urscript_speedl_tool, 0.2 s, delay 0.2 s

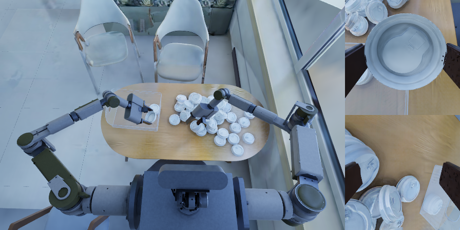R 119 1151 497, -53 81 -24, -80 -58 -18, 84. L -148 1045 489, 58 81 0, -5 3 -100, 79. Camera 1268, -1 90 43, 100 1 0

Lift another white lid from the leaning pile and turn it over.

speedl(in_tool([0.001, -0.016, 0.026, 0.62, 0.03, 0.05]), a=5) # right
rq_move(0) # right
speedl(in_tool([-0.060, -0.005, -0.016, -0.01, -0.24, -0.01]), a=5) # left
rq_move(135) # left
